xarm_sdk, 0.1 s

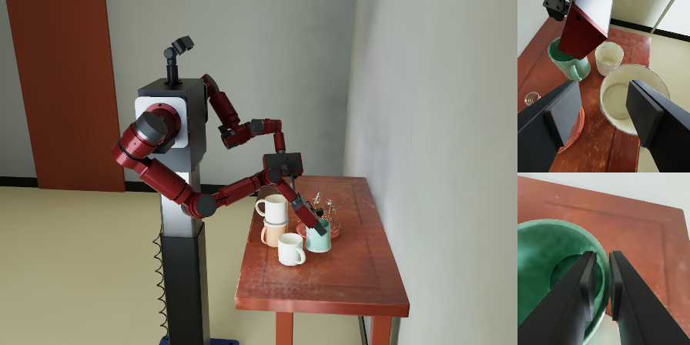R 591 -238 123, 65 2 -76, 15 -98 10, 11. L 452 -97 221, 17 -63 -76, -96 -28 2, 44. Camera 516 -1777 904, -10 93 -34, 99 10 0
right.set_servo_cartesian([590.9, -237.8, 122.8, 172.8, -40.0, 13.3])
right.set_gripper_position(116)
left.set_servo_cartesian([451.8, -96.9, 220.9, 178.8, -40.9, -72.7])
left.set_gripper_position(481)

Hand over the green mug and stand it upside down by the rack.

right.set_servo_cartesian([594.1, -237.3, 128.1, 173.8, -41.8, 12.6])
right.set_gripper_position(0)
left.set_servo_cartesian([451.6, -97.0, 221.0, 178.7, -40.9, -72.7])
left.set_gripper_position(471)
